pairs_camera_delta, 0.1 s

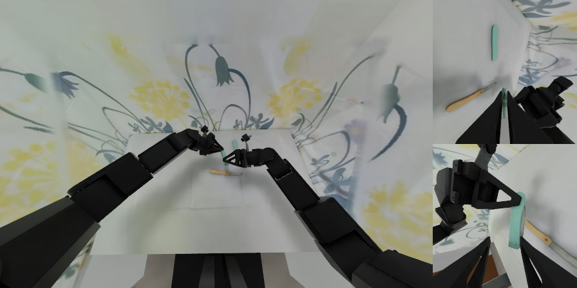R 51 73 538, -89 15 43, 45 24 86, 51. L 22 24 587, 82 28 50, 57 -52 -64, 8. Base. Camera 641, 1 -49 -87

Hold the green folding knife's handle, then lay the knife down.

R: position x=+5 y=-6 z=-1 rotation rx=-2.8 ry=-6.2 rz=+1.2 grip=+1 | L: position x=-1 y=+9 z=-7 rotation rx=+1.3 ry=+8.1 rz=-1.9 grip=-8 | base forward=+0 left=+0 turn_left=+0.0
